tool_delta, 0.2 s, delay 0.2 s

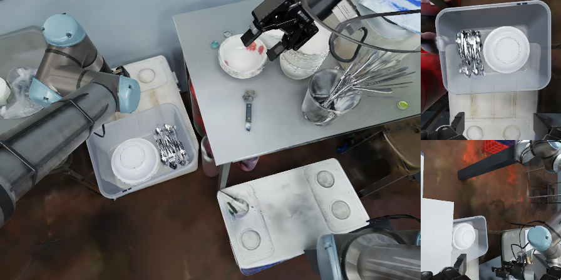R 91 422 371, -67 71 -23, -67 -71 -23, 88. L -316 734 480, -2 99 15, -95 3 -32, 88. Camera 756, 0 92 39, 100 0 0

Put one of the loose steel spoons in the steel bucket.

R500500500 L533451669499509500500
